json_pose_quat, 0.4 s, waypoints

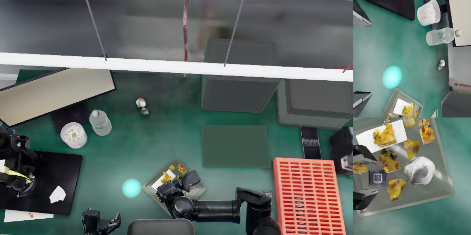R 308 -25 32, 0 0 -100, -86 -50 0, 50. L 249 234 103, 79 -12 -61, -15 -99 0, 107. Camera 64 -28 1383, 42 -2 -91, 0 -100 2
{"right": {"position": [0.308, -0.025, 0.032], "rotation": [0.001, 0.867, -0.498, 0.003], "gripper": 0.050}, "left": {"position": [0.249, 0.234, 0.103], "rotation": [0.033, 0.894, -0.067, 0.442], "gripper": 0.107}}

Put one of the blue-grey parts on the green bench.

{"right": {"position": [0.307, -0.025, 0.010], "rotation": [0.003, 0.867, -0.498, 0.001], "gripper": 0.051}}
